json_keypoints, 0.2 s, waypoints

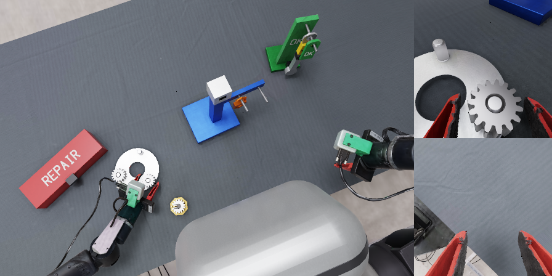R 181 -317 205, 27 26 -93, 69 -73 0, 40. L 338 171 25, 61 -64 -47, -72 -70 2, 53. Camera 204 34 919, 21 -9 -97, -39 -92 0
{"right": {"points": [148.3, -347.7, 315.8, 160.3, -295.0, 204.6, 201.4, -338.3, 204.5]}, "left": {"points": [264.9, 248.1, 81.4, 311.7, 146.0, 25.6, 364.0, 196.7, 24.4]}}

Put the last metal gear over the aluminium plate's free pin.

{"right": {"points": [151.6, -339.8, 309.6, 154.4, -276.4, 199.8, 212.3, -334.1, 198.5]}, "left": {"points": [257.0, 255.1, 87.9, 303.9, 153.2, 31.7, 356.5, 204.6, 30.5]}}
